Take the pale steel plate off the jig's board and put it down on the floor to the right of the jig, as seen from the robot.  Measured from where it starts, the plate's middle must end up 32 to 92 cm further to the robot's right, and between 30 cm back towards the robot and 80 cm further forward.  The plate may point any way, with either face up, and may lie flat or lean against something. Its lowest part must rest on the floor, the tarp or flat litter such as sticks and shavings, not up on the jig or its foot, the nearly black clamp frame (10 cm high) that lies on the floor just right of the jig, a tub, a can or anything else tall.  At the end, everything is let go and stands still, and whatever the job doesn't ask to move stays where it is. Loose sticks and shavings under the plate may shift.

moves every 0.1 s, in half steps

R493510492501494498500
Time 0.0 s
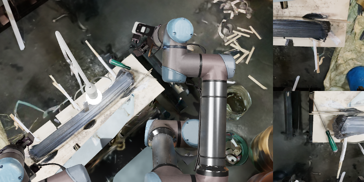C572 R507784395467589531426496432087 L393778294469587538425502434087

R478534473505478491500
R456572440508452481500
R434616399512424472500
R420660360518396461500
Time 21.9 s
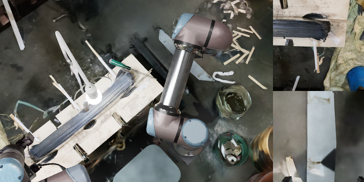C572 R577956472500600499425500434088 L393778294469587538425502434087

hold
hold
hold
hold
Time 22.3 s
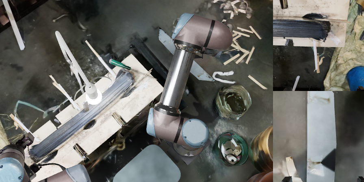C572 R577956472500600499425500434088 L393778294469587538425502434087

done
